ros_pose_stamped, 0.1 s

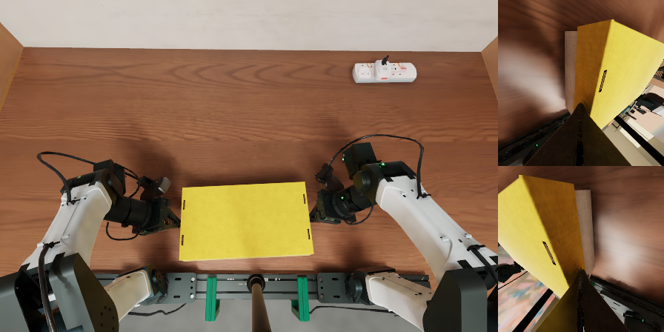R 169 -139 89, -18 52 -84, -5 -85 -52, 0. L 154 201 86, -8 -62 -78, 15 -78 60, 0. Camera 65 30 790, 32 -1 -95, 0 -100 1
right_pose: {position: {x: 0.1686, y: -0.1389, z: 0.0893}, orientation: {x: -0.958, y: 0.001, z: 0.096, w: 0.270}}
right_gripper: {position: 0.0000}
left_pose: {position: {x: 0.1544, y: 0.2007, z: 0.0864}, orientation: {x: 0.942, y: 0.056, z: -0.063, w: 0.324}}
left_gripper: {position: 0.0000}

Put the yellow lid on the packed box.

right_pose: {position: {x: 0.1626, y: -0.1222, z: 0.0927}, orientation: {x: -0.942, y: -0.021, z: 0.083, w: 0.323}}
left_pose: {position: {x: 0.1549, y: 0.1930, z: 0.0859}, orientation: {x: 0.936, y: 0.061, z: -0.054, w: 0.342}}
